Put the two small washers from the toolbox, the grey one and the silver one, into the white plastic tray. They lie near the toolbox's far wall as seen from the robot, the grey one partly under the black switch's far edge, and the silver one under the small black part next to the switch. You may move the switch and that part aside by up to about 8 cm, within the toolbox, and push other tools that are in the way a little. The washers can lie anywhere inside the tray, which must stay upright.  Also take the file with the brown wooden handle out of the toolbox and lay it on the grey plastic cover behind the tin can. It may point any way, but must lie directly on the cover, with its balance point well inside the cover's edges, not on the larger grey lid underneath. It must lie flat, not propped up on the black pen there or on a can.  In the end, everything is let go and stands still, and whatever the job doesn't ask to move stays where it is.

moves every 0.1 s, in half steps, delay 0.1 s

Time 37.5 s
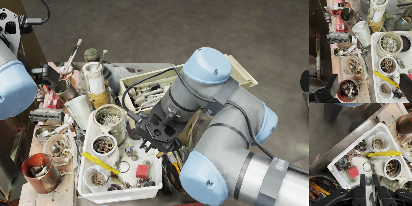C547 R493647350461592507421463548012 L428613370500588548600500500087

R456570533502500494490
R440606546502500492490
R432636552502502492490
R434660551500502492490
R444674546500502492490
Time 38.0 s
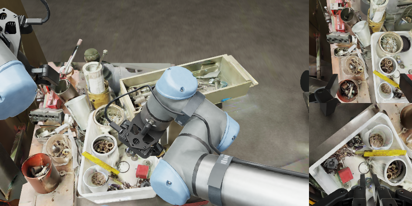C547 R482668359465593508419465548012 L428613370500588548600500500087

R459676538503500490490
R475666526502500492490
R486644517502500492490
R495612509
R501570504501500496490
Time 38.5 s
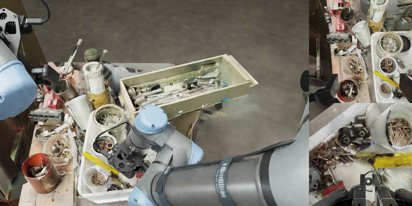C547 R474702366470595509418469548012 L428613370500588548600500500087

R502532501
R500510500
R500502500
hold
hold
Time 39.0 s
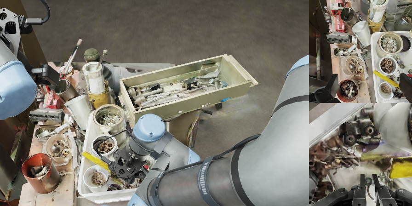C547 R474711366471595510417470548012 L428613370500588548600500500087

hold
R500500500501500498514
R500500500501500498510
R500494500500500500510
R500490500
R503466497
